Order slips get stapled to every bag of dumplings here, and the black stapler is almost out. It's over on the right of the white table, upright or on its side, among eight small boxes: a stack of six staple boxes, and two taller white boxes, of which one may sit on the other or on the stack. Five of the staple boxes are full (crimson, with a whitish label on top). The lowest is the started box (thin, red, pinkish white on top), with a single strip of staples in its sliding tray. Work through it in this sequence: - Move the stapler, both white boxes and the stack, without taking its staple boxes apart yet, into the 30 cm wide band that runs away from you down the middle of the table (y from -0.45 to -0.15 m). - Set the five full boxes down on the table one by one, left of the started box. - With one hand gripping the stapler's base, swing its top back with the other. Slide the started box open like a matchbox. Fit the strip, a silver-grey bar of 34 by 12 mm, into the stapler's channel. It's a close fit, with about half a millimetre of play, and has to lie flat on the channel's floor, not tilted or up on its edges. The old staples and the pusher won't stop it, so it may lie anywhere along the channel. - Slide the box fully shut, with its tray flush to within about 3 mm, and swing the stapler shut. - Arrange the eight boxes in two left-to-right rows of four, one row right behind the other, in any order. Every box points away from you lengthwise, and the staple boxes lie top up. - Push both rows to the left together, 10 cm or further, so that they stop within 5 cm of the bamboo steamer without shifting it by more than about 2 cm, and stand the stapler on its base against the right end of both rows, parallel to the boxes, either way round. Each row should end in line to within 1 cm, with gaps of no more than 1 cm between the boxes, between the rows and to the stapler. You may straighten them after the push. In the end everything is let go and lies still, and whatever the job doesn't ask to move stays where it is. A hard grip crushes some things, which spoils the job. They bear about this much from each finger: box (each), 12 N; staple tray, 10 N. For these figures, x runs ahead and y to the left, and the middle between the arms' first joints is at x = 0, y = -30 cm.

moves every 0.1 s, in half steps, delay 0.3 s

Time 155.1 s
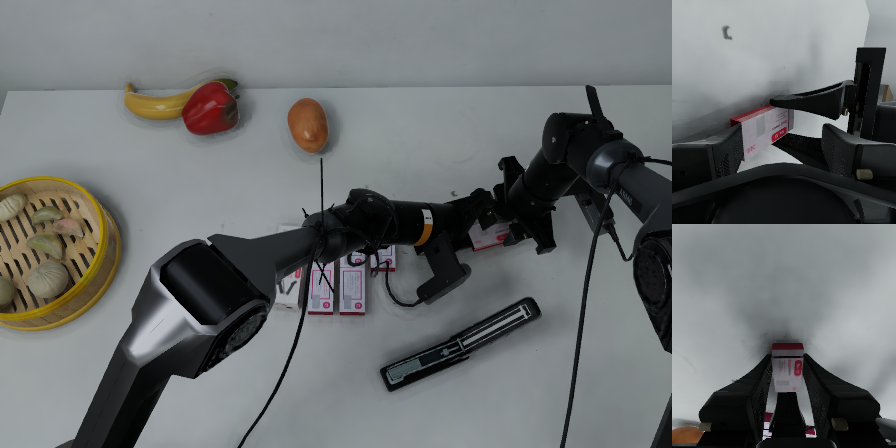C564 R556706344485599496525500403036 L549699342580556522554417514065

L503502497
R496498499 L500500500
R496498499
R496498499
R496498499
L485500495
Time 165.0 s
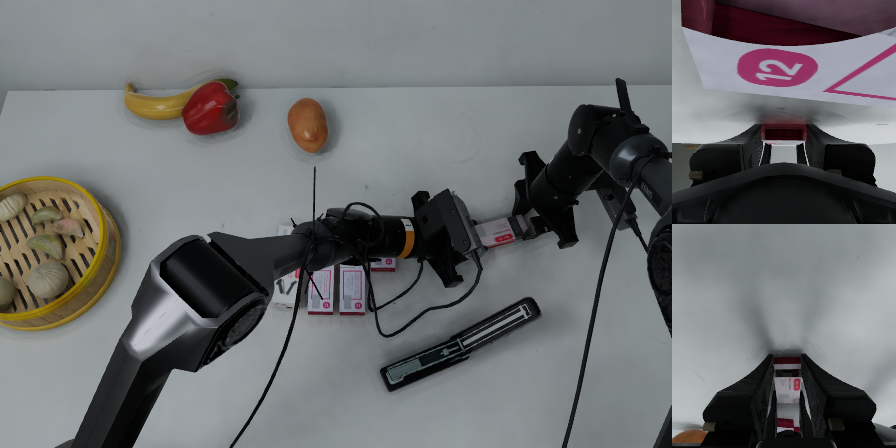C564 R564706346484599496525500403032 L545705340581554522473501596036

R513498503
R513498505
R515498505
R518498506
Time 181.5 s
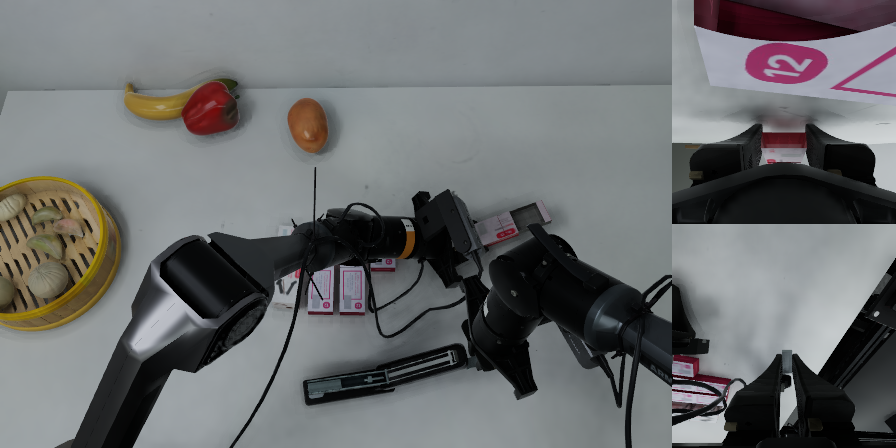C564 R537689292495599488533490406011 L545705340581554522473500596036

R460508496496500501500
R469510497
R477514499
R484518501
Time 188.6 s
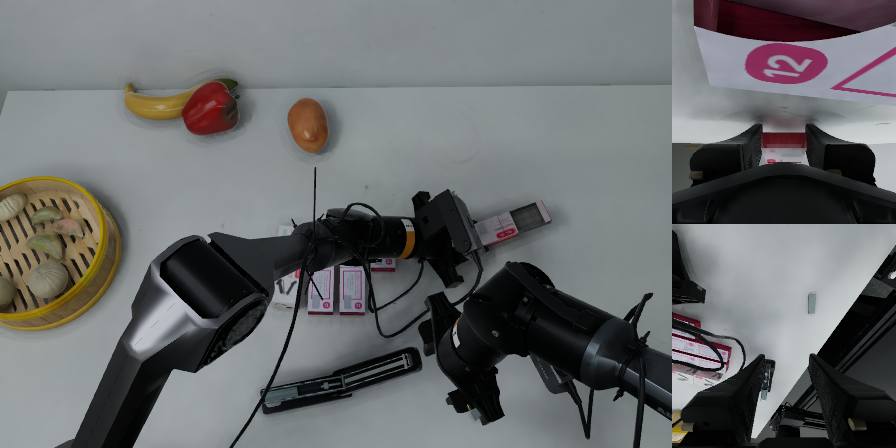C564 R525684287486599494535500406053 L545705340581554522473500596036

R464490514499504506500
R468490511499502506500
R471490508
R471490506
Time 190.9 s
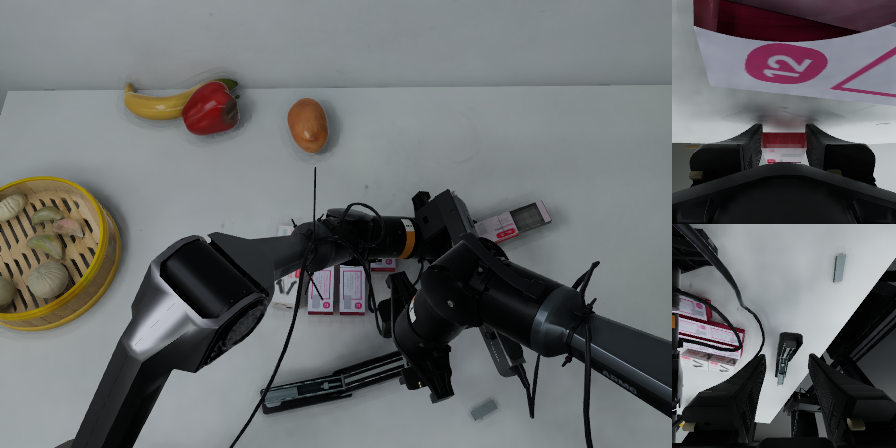C564 R513684292479598494529500404051 L545705340581554522473500596036

R506552501
R506536501
R506520501
R506510501500500498495
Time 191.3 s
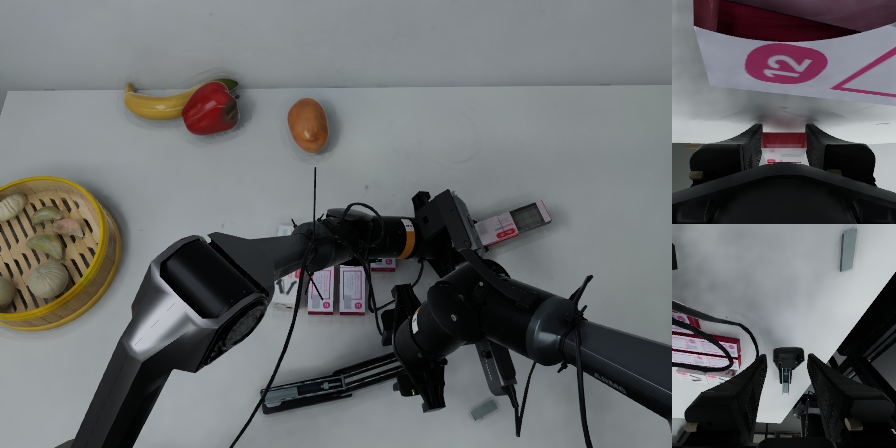C564 R512691291474597495520500402050 L545705340581554522473500596036

R508508500500500498495
R508508498500500498495
R508506500500500498495
R508506500500498498495
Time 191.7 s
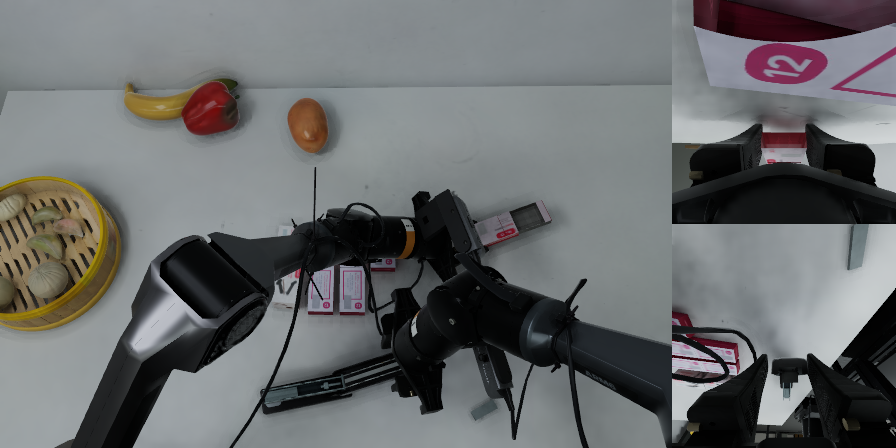C564 R512694291474596495519500402046 L545705340581554522473500596036

R506504499500498498495
R504502499500498498495
R502502500500500500495
R502500500500500500495
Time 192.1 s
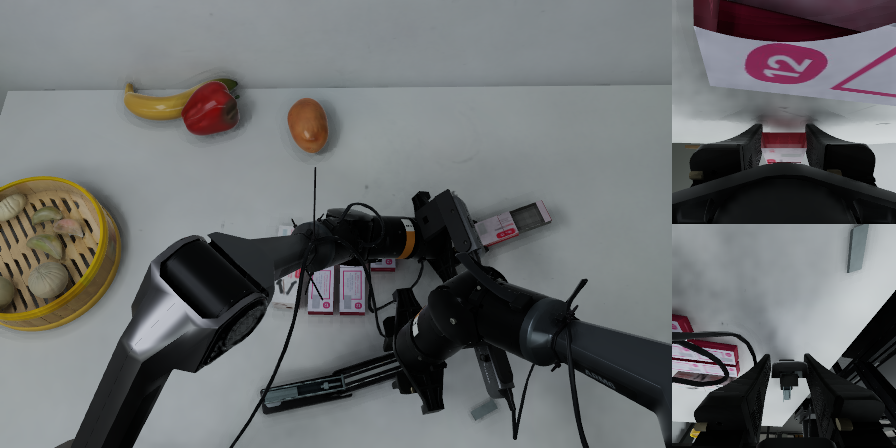C564 R513695291474596495519500402039 L545705340581554522473500596036

R500500500500500500495
hold
hold
hold
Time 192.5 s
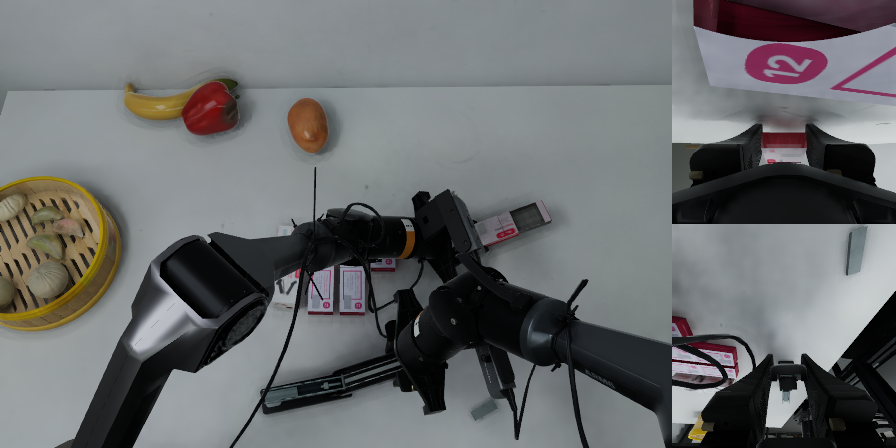C564 R513695291475597495520500402032 L545705340581554522473500596036

hold
R524500505500498500500
R546500512500494500500
R565500514500492500500
R570498513500490500500
R572498509498490500500
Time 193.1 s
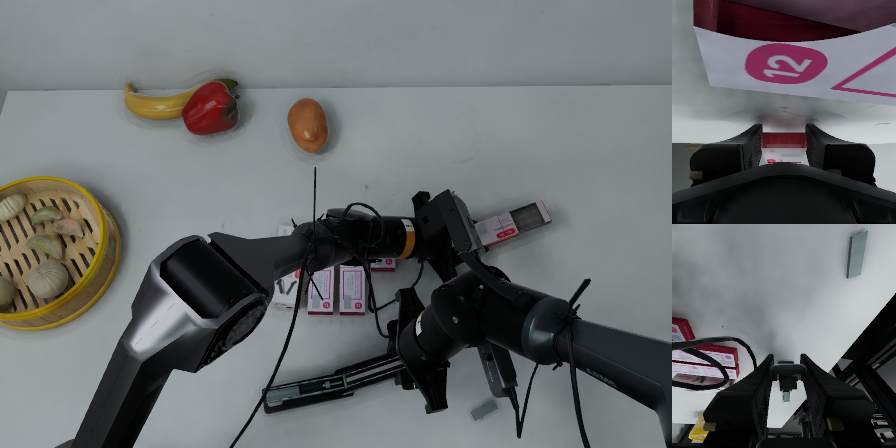C564 R515695292475597495520500402031 L545705340581554522473500596036

R571496507498490500500
R569496507498490500500
R569496507498488500500
R546496502498492500500
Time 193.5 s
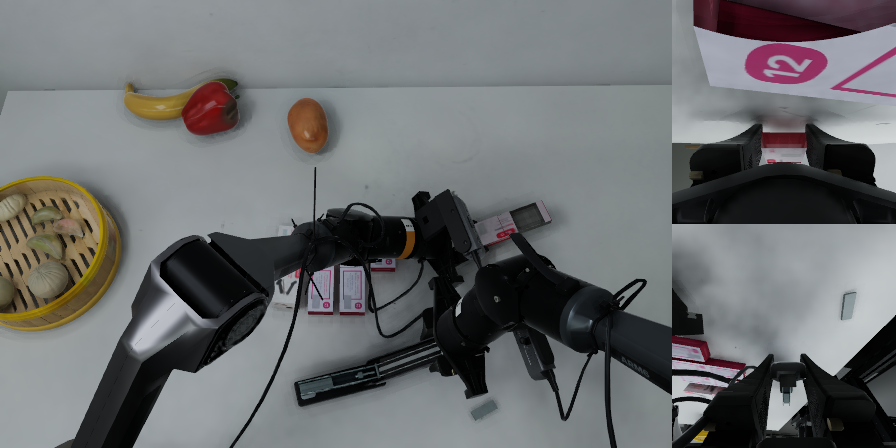C564 R526696296475597495524501403031 L545705340581554522473500596036

R541494501498492500500
R539494502498494500500
R542494503498494500500
R529494502
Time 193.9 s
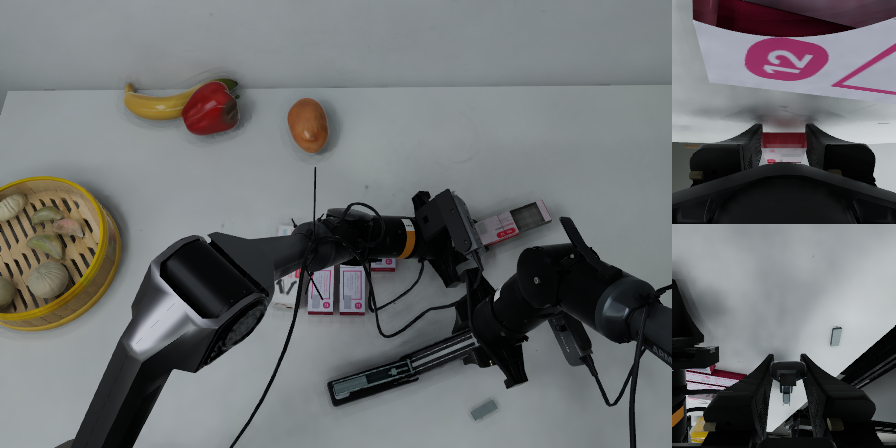C564 R536696298475597493529501404031 L545705340581554522473501596036

R523494501500496500500
R523494501
R522494499500494500500
R522494497500494500500
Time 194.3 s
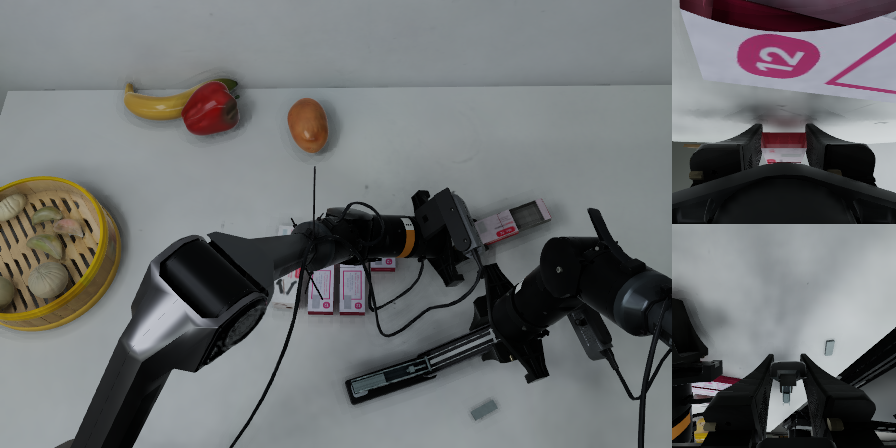C564 R542696299475596492530500405031 L545705340581553523473501596036

R520494498498494500500
R520496498
R520496498
R514496497
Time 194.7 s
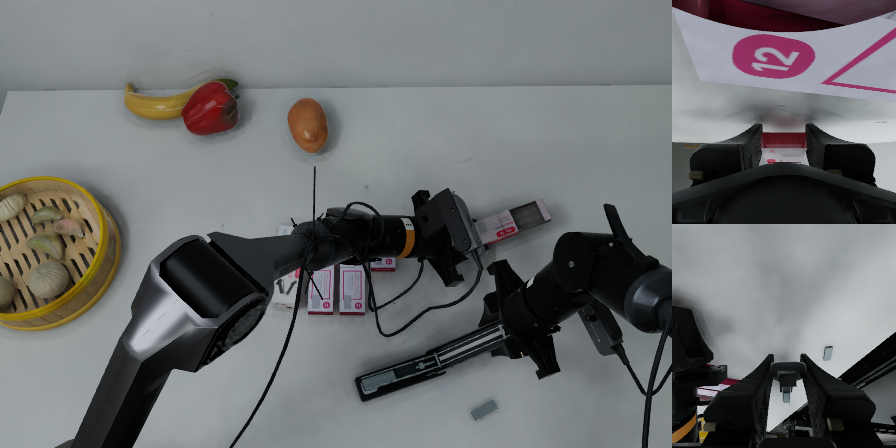C564 R545696301475596493531501405031 L545705340581553523473500596036

R507496496
R503496495
R503496495
R503496495
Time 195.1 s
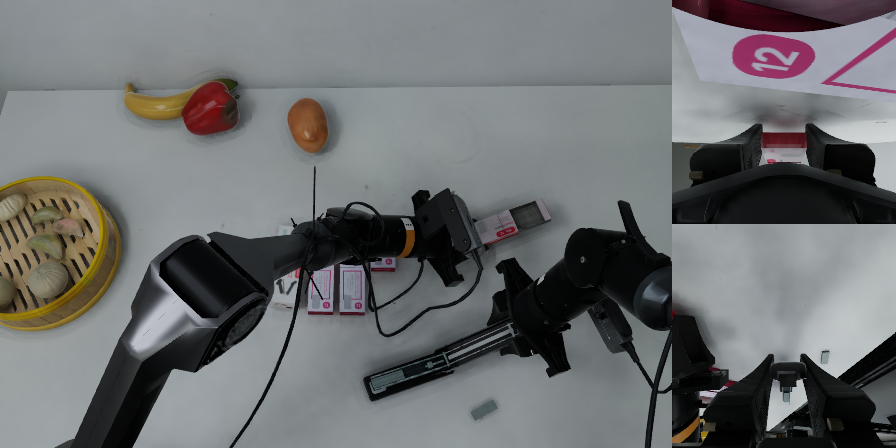C564 R547696301474596492532501405031 L545705340581553523473500596036

R502496498
hold
hold
hold
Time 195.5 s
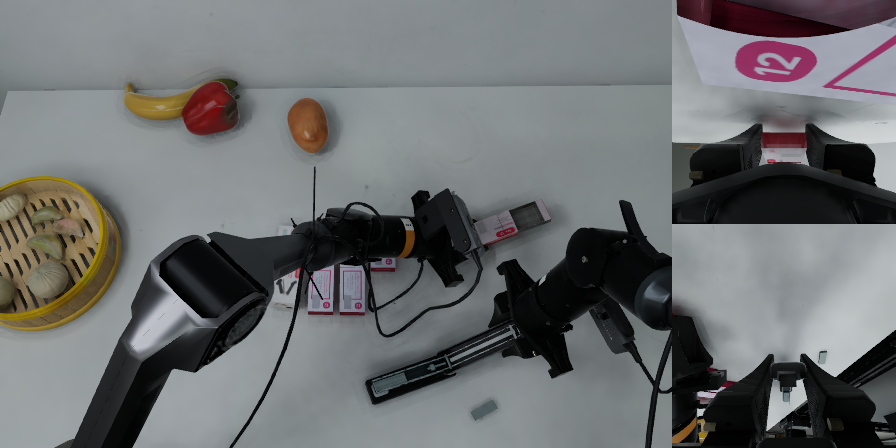C564 R548696300475596491533500405031 L545705340581554523473500596036

hold
R498498502502498500515
R498498502502498500515
R498500502502500500508
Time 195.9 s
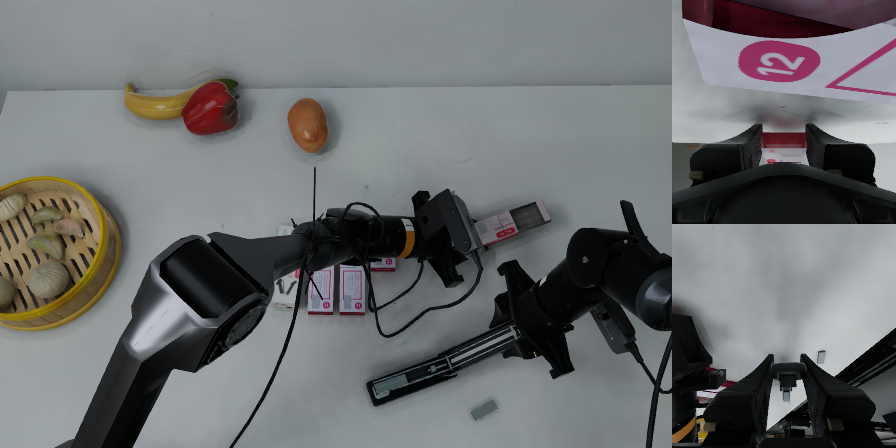C564 R548695300475596491533500406031 L545705340581554523473500596036

hold
hold
hold
R500462500
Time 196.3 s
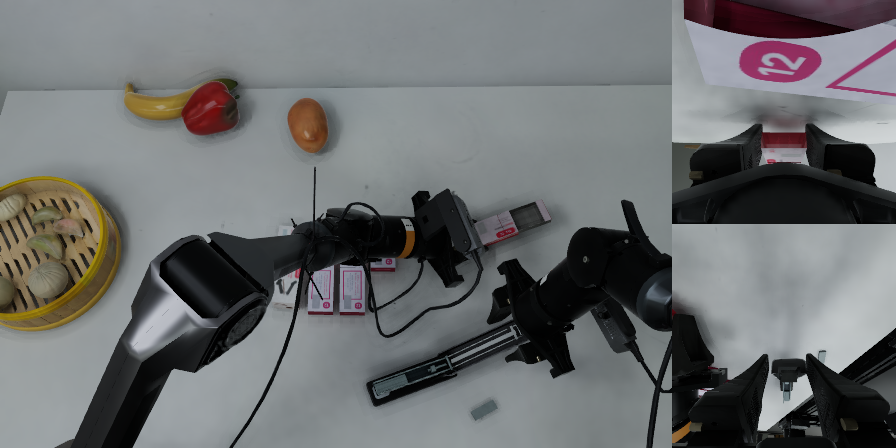C564 R548695300475596491533500406045 L545705340581554523473500596036

R500424500
R494422473502494489496
R488440445505490478500
R486482425508488470491
R486514419509488467492
R493528432507492474500
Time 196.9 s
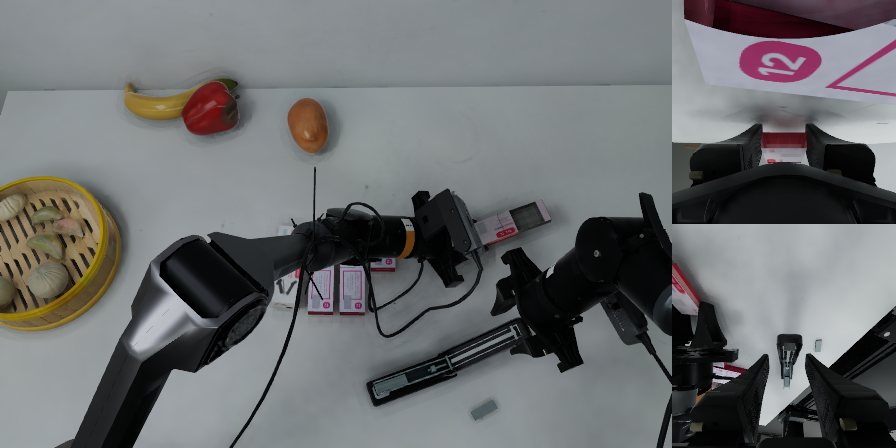C564 R547685299477597494536503407043 L545705340581554523473500596036

R494542452506496482500
R493548469506498489500
R492550473506498490500
R494540481503500493500
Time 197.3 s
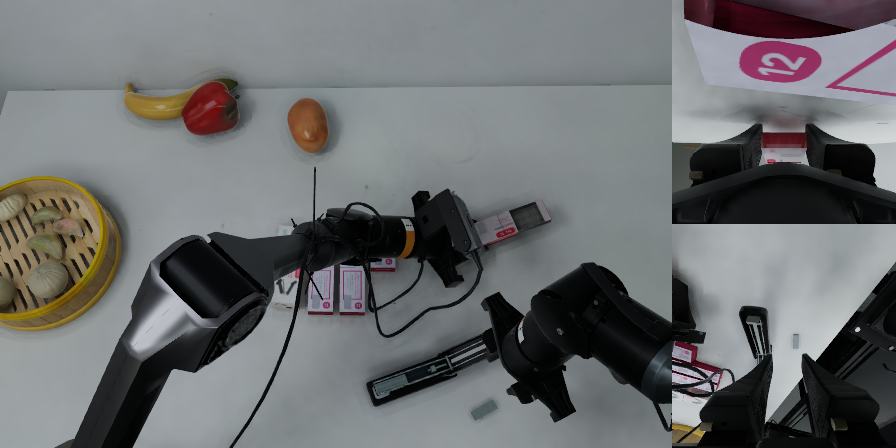C564 R545685287494600497543499410035 L545705340581554523473500596036

R497536486
R498534490
R500536492
R500532492
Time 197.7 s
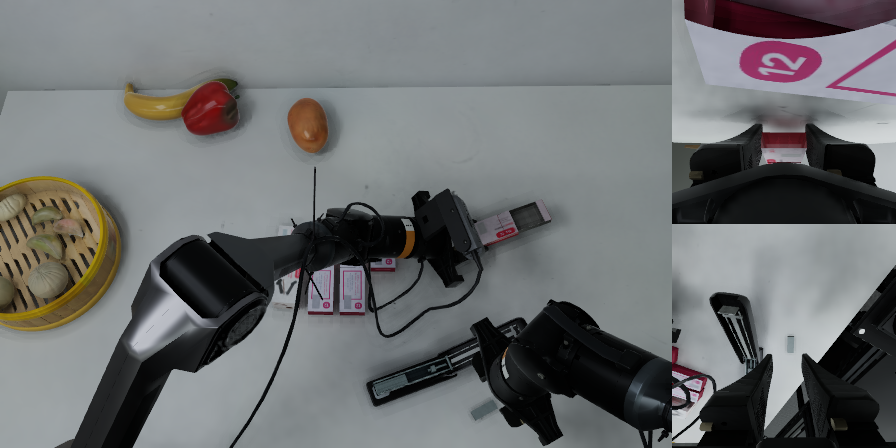C564 R543691283499600500545501411035 L545705340581554523473500596036

R501528494
R501526494
R500526492
R500526492
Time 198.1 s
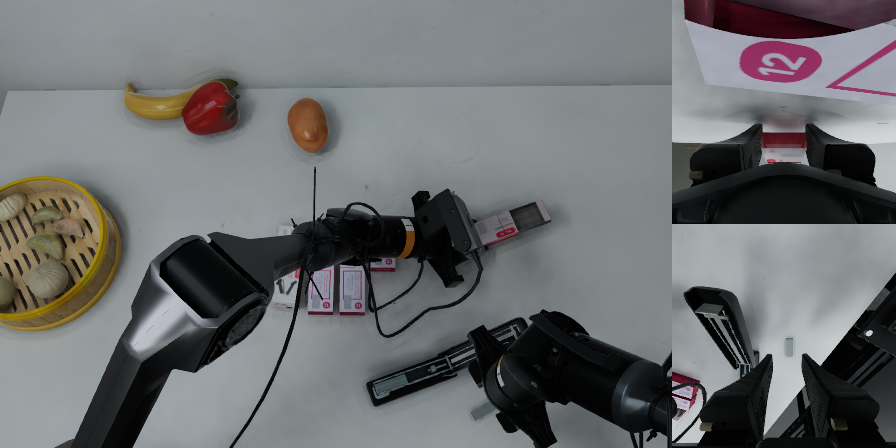C564 R543695282499600500545501411035 L545705340581554523473500596036

R501522494
R501516496
R503510495
R505508495
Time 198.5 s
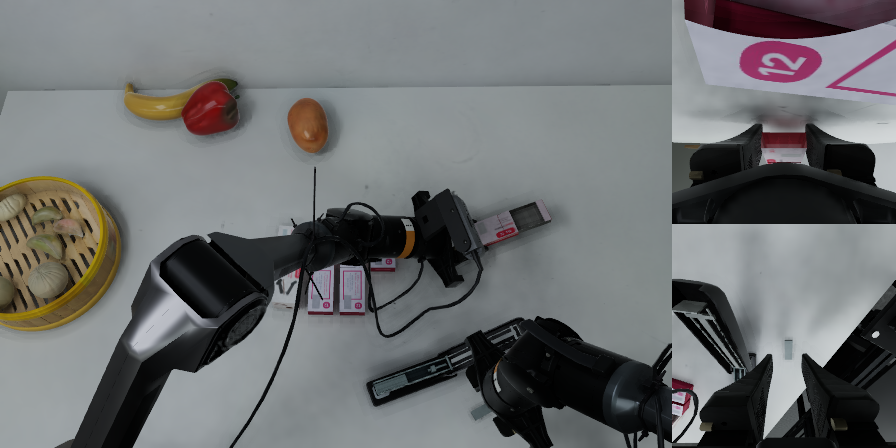C564 R543698281499600500545501411035 L545705340581554523473500596036

R505508495
R503508495
R502504498
hold
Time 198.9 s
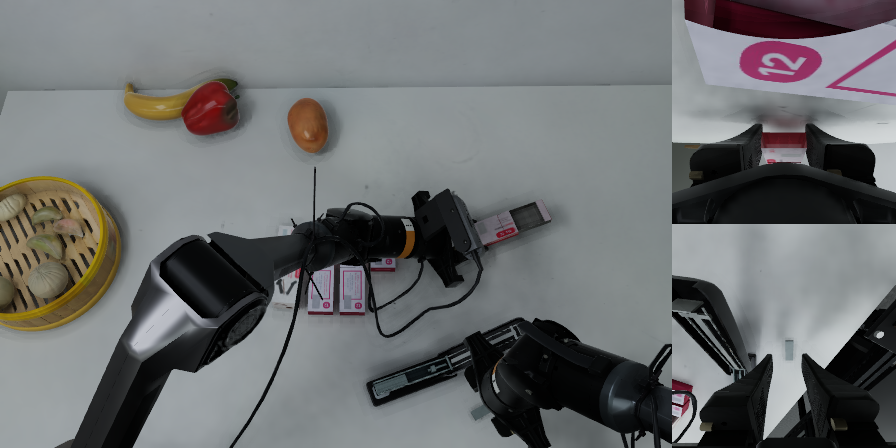C564 R543699281499600500545501411035 L545705340581554523473500596036

hold
hold
hold
R498512498500500500491
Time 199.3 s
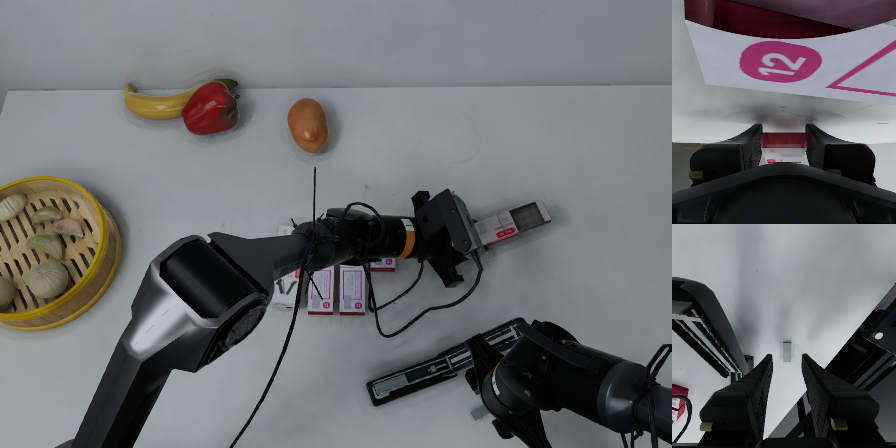C564 R543700280500600500545500410035 L545705340581554523473500596036

R495520497500498500491
R495520497500498502495
R496518499500500502495
R496516499500500502495
R495516497
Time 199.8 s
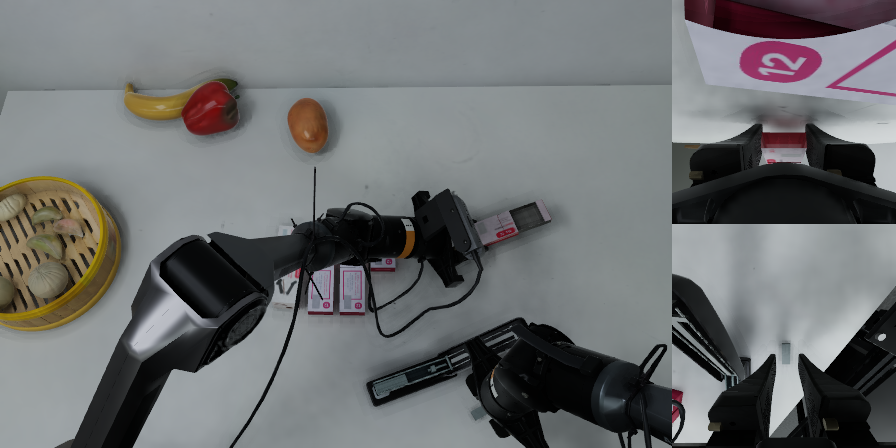C564 R543702280500600499545500411027 L545705340581554523473500596036

R497512497
R498512498
R498514500
R498510500
